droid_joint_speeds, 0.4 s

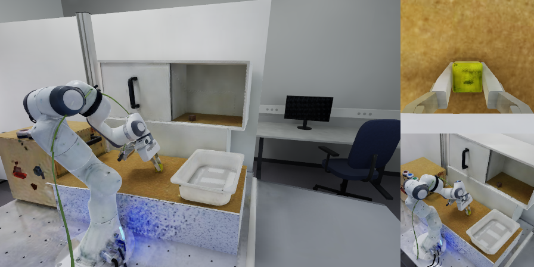R joints -22 -30 20 -161 -22 134 137, 358 -93 23, 5 -43 -90, -98 -18 3, 36. Camera -616 -633 561, 92 28 -29, 29 -96 0

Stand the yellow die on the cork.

[0.00, 0.01, 0.00, 0.01, 0.01, -0.01, -0.01, 0.06]
